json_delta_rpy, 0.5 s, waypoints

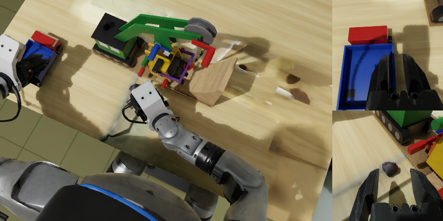R 254 141 45, 46 76 -46, 86 -51 3, 42. L 221 413 62, 81 -3 -58, -3 -100 1, 19. Camera 107 -5 712, 19 9 -98, 43 -90 0

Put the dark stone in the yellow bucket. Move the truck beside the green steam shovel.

{"right": {"position": {"x": -0.8, "y": -4.3, "z": -6.4}, "rotation": {"roll": 0.1, "pitch": 1.7, "yaw": -1.4}, "grip": 0.52}, "left": {"position": {"x": 0.1, "y": -0.2, "z": 0.0}, "grip": 0.23}}
